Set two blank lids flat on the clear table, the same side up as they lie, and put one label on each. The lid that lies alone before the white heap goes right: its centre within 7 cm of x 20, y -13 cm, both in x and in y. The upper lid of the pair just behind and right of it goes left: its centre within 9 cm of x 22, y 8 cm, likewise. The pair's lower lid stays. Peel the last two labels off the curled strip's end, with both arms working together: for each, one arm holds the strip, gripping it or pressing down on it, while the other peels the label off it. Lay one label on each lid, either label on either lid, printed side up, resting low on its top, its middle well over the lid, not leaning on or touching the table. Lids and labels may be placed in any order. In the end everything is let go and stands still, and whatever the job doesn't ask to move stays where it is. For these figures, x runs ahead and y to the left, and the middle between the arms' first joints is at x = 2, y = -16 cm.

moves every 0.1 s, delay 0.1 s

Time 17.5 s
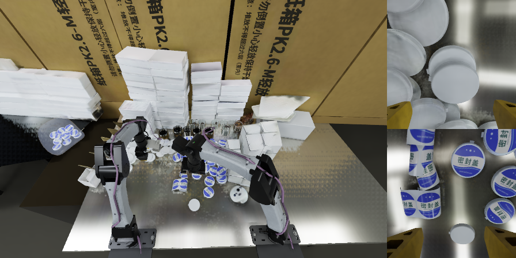C548 R495677337491599505599510495055 L425695377499600499504500400072

R501502496498499498500
R501501497
R501501498
hold
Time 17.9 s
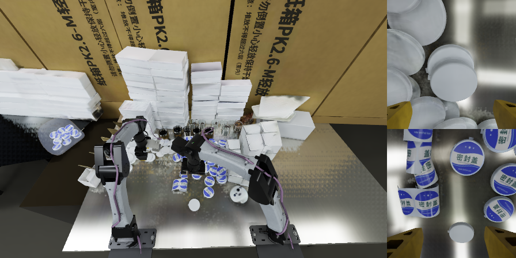C548 R495678336492600504600508495055 L424694377499600498502498400072

hold
hold
hold
hold
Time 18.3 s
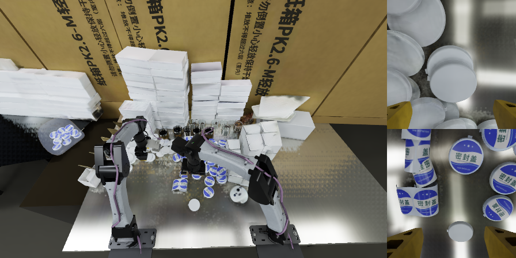C548 R495678336493600503600508495055 L425694377500600498502498400072

L500500501501492500495
L500500501501484500495
L500500501501468500500
L500500501501455500500
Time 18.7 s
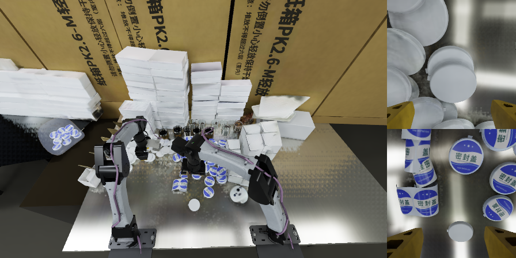C548 R495678336493600503600508495055 L425694377500600498510498400068

L499500501500440501500
L499500501500431501500
L499500501500424501500
L499500500500421501500
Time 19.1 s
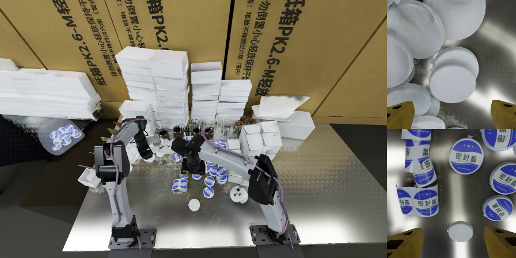C548 R495678336493600503600508495055 L425694377500600498559499419068

L499500500500419501500
L499500500500419501500
L499500501501425501500
L499500501501432501500
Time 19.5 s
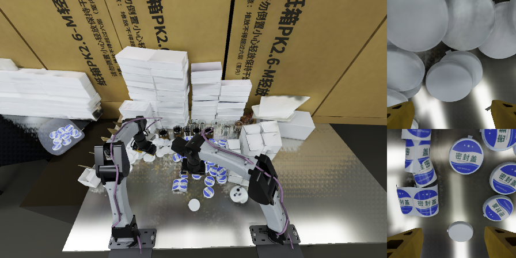C548 R495678336493600503600508495055 L425694376500600498598499480068

L498500501501445501500
L498500501501455501500
L498500501501470502500
L498500501501481502500
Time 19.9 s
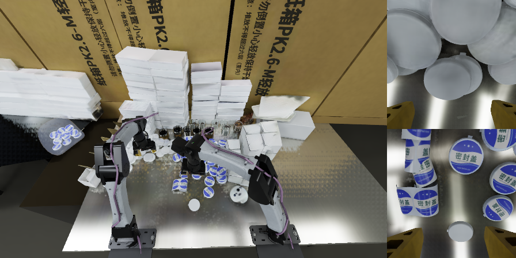C548 R495678336493600503600508495055 L425694376501600498595500531068

L498500501501489502500
L498500501501494502500
L498500501501496502500
L497500501501497502500
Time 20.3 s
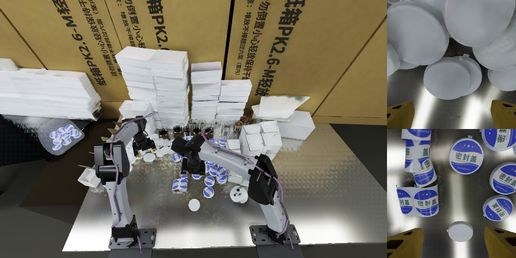C548 R495678336493600503600508496055 L425694376501600498591500541068

L497500501
L498501501
hold
hold
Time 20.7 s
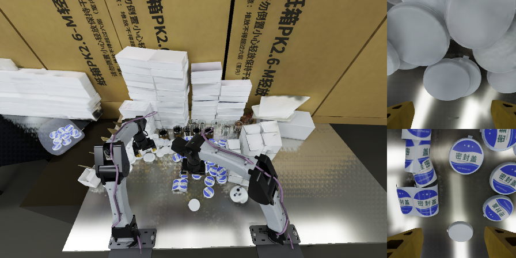C548 R495678336493600503600508496055 L425694377501600499590499543068

hold
hold
hold
hold
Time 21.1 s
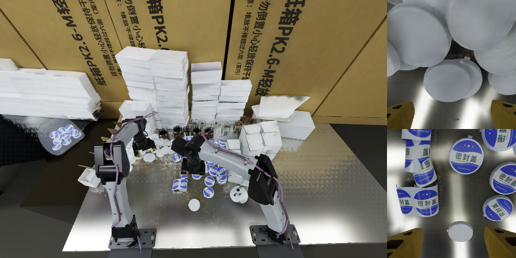C548 R495678336493600503600508496055 L425695377501600499590500544068

hold
hold
L499504500
L498509499
L497518499
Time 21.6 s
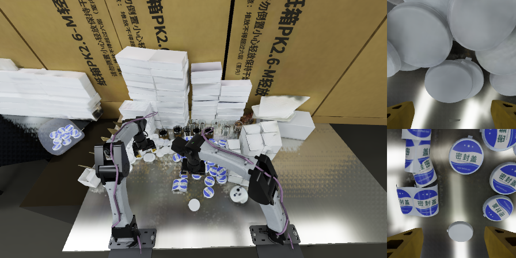C548 R495678336493600503600508496055 L425695376500600498590501544068

L496524501
L496523503
L496520505
L497515505
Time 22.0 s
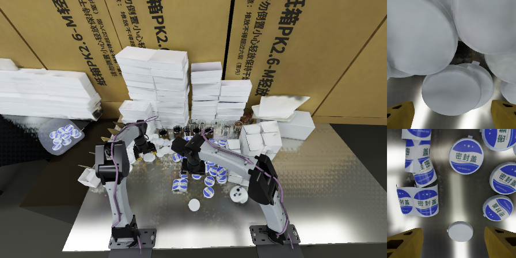C548 R495678336493600503600508496055 L425701375500600498590501544068

L498511504
L498509502499501500495
L498509500498501500495
L498508500498501500490
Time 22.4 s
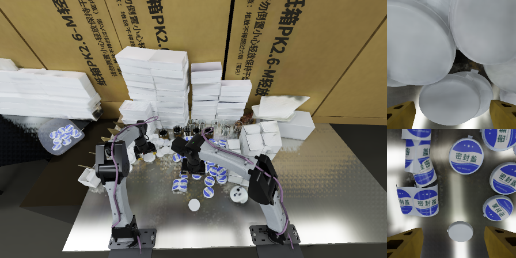C548 R495678336493600503600508496055 L424702376500600500590500544065

L498508500498501500490
L498506500499501500490
L498503501500500500490
L499502501500500500491
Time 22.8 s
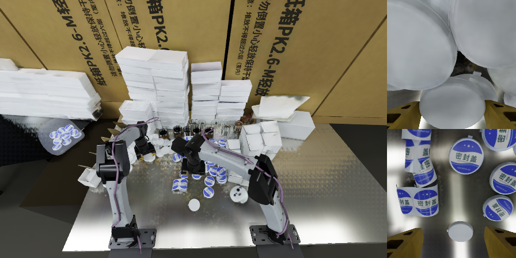C548 R495678336493600503600508496055 L424704376500600499590500543054

L499502500500500500495
L499502500499500500495
R498502507498502501500 L499496500499500500495
R495505513497504502500 L499489500499500500505
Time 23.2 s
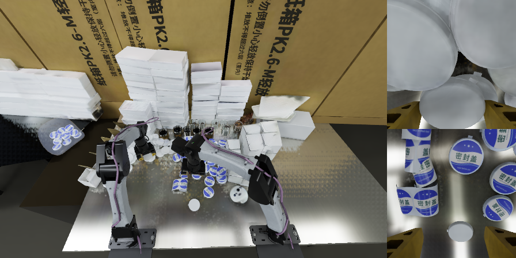C548 R495678336492600503600508496055 L424704376500600499590500543054

R491511525495508504500 L501478496
R491517533493511505500 L504467492
R492517536492513506500 L506461489
R492516533492513506500 L507461491
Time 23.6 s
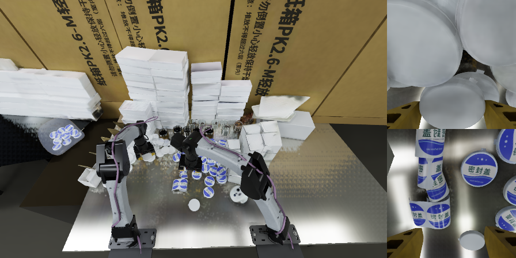C548 R491681343488599500599512490055 L424702375500600496590502543054

R492512526493511506500 L507462493503500500500
R492509520494510505500 L506466495504500500500
R495508516494508504500 L506470496504500500500
R496507512494507503500 L506473497504500500500
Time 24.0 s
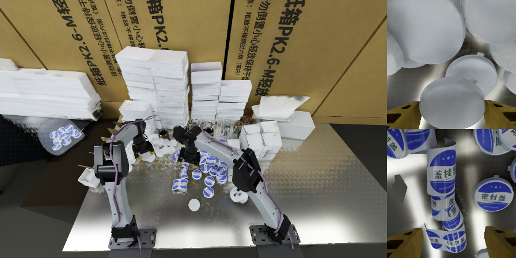C548 R487686353482598498596517479055 L424697373500600495590502543054

R499507510494507502500 L506474497504500500500
R502506508495506501500 L506475498504500500500
R503505506495506501500 L506476499504500500500
R502505506495505500500 L506477500504500500500
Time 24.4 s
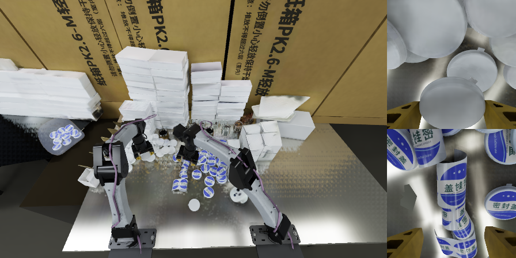C548 R485687356479598496595520475055 L424696373500600495590502543054

R501505507496505501500 L506477500505500500500
R502506508496505500500 L506477501505500500500
R505506504496504500500 L506478501505500500500
R504504503497504500500 L505480501504500500500
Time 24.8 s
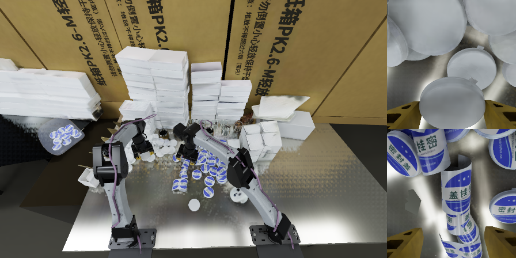C548 R484688359477597495594521472055 L424695373500600495590502543054

R505503501497503499500 L504488500
R505503500497503499500 L502496500
R504503500497503499500 L501502499
R504503500497503499500 L500503499
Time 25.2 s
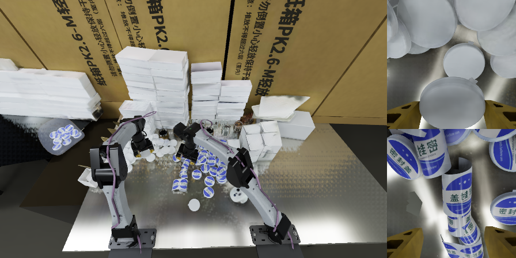C548 R484688359477597494593521471055 L425690373500600499590500543054

R504503500498502499500 L500502500
R503502501 L500502500
R502501500 L500503500
L500502500
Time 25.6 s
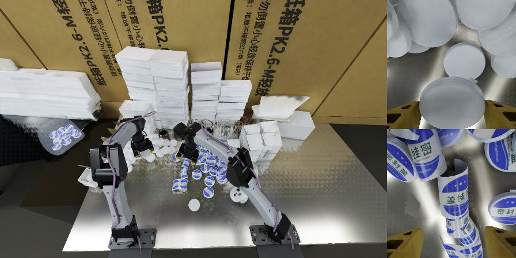C548 R485689359477597493593520469055 L425690373500600499590501543054

L500502500
L500502500
L500502500
L500502500
L500502500
R499498501 L500502500
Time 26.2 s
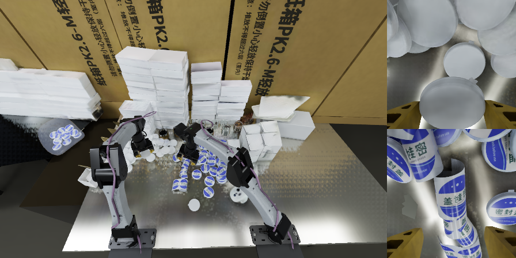C548 R486690359478597492593519468055 L425690373500600499590501543054

R499498501 L500502500
R499498501 L500502500
R499498501 L502502496500503500500
R499498500 L503503492500506500500
R499498500 L506503481500513500500
R500498500 L509500473501520500500
R500498500 L511494470503525500500
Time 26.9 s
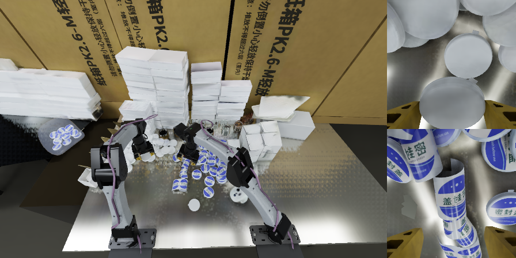C548 R486690359478597492593518468055 L426693368500600495593502538054

L511491472505528499500
L511493473505529499500
R500498500 L510496471505530499500
L511497471504531499500
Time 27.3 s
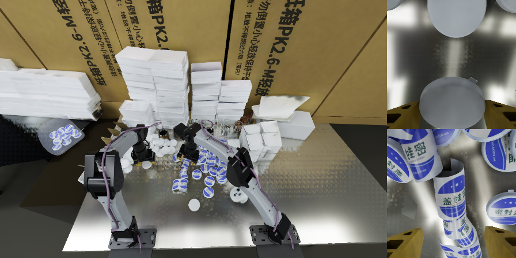C548 R486690359478597492593518468055 L430693357500600495599501513054

L511497471504531499500
L511497472504531499500
L511499470504530499500
L511499470504530499500
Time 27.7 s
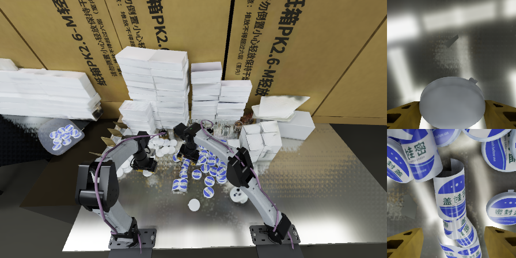C548 R486690359478597492593518468055 L433693346500600496599500484054

L511499470504530499500
L511499470503530499500
L511500470503530499500
L511501469503530499500
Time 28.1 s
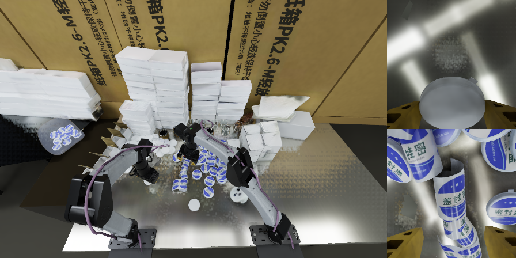C548 R486690359478597492593518468055 L437693335500600497590499456054

L511501468502530499500
R499504500 L511502468502530499500
R497509500 L510502467502529499500
R494520499 L509509468501528499500
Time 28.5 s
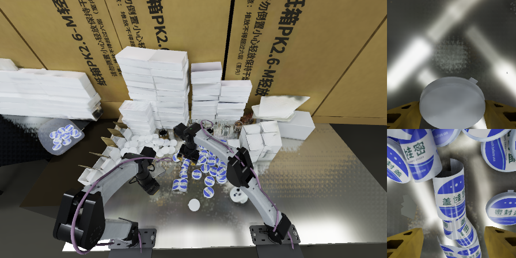C548 R486690359478597492593518468055 L441694324500600498573499432054

R491526500 L508515469501526500500
R491528501 L505524480501518500500
R489525500 L503529492501510499500
R488521500 L502525502503504499500
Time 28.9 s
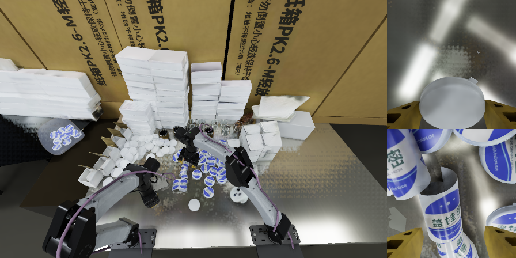C548 R486698358480597491593516467055 L443699314498600496555498416054

R488518500 L503521507503502498500
R490513500 L503512507504502498500
R493511499 L502507505503501498500
R496510498499500500495 L502503503502501499514
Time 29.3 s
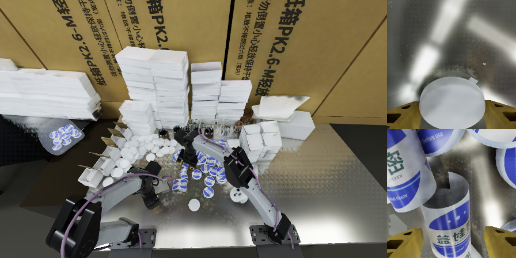C548 R484701359477597493593519467055 L443705314499600498553499415054

R498510497499499499495 L501502501501501499514
R498510497499499499490 L500502500501501499510
R499510497499499499490 L499502500
R499510497499500499490 L500502499
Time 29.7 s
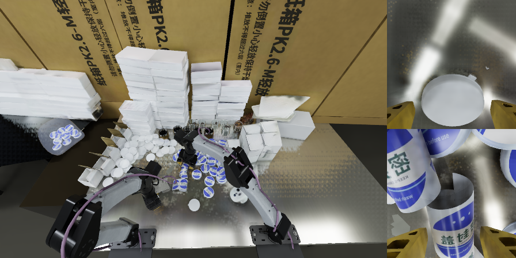C548 R483701359477597493592520467045 L443705315499600499553500415067

R500509497498500498490
R499507499499500499490
R500505500499500499490
R500505500499500499490
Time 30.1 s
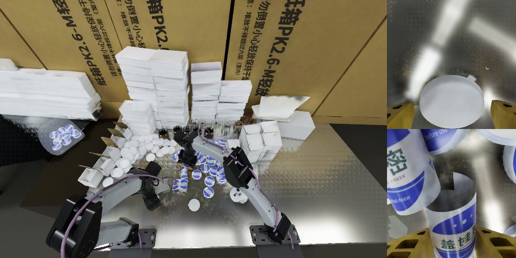C548 R483702358477597493593520468034 L443705315499600499552500415067

R500505500499500499490
R500505500499500499490
R500504500499500499495
R501504499500500499495
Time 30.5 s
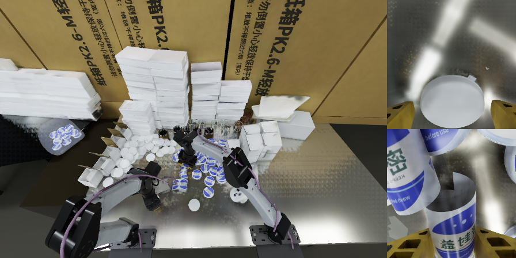C548 R483702359477597492593519467032 L443705315499600500552500415067

R501502499500500500495 L500492500
R501501499500500500505 L500485500
L504471503500503498500
L509460508501506495500
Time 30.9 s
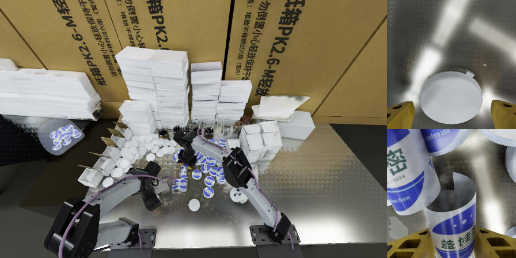C548 R482702359477597492593519467032 L443703315500600500552500414067

L509464507500506495500
L513474507499511492500
L516484507498514490500
L521489512500518487500
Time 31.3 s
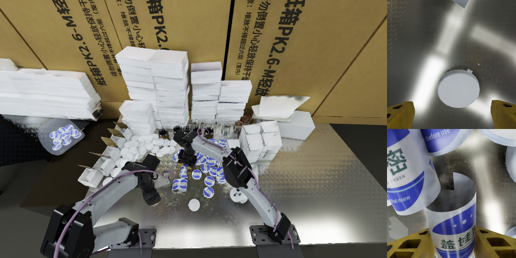C548 R482702359477597492593519467032 L447694319506600503545500411067

L525491517501520485500
L527492520503521483500
L529491523504522482500
L530490525505522481500
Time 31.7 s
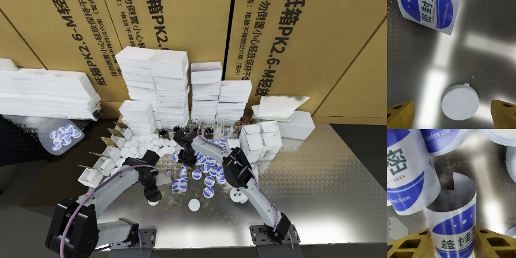C548 R482702359477597492593519467032 L452692322519598500528494404067

L529490524505520482500
L524492519504516485500
L521493516504514487500
L518493514504512489500
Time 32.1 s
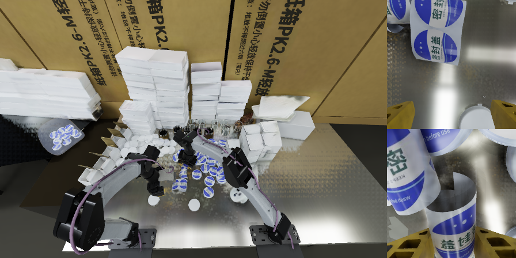C548 R482702359477597492593519467032 L459691327533594498510494401067

L516493514503510490500
L514493513503509491500
L513494512502507492500
L512497511502507492500
